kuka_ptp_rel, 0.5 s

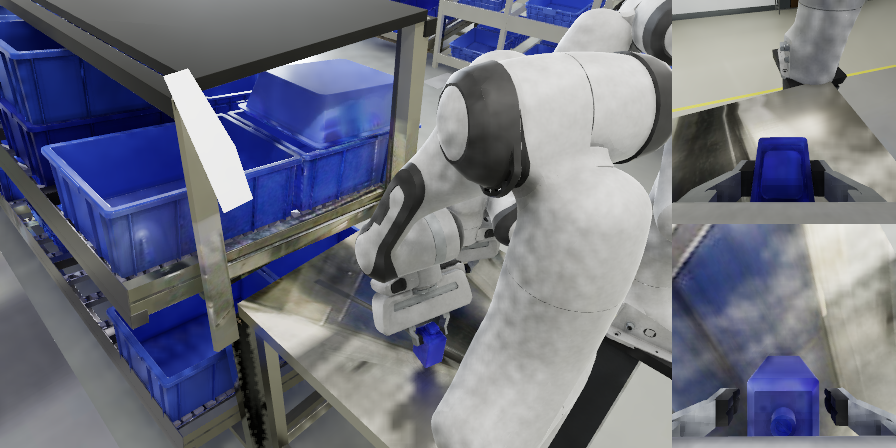R joints 16 12 17 -155 -13 165 121, 323 -62 61, 0 0 -100, -50 -87 0, 72. L joints 1 0 -32 -158 -9 128 -141, 225 143 92, -48 15 -86, 30 95 0, 41. Camera -106 695 843, 58 -54 -61, -68 -73 0

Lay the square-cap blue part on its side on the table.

R: GRIP(72.2)
L: PTP_REL {A1 2.35, A2 -2.00, A3 1.65, A4 -2.18, A5 -4.57, A6 4.08, A7 21.81}
L: GRIP(0.0)
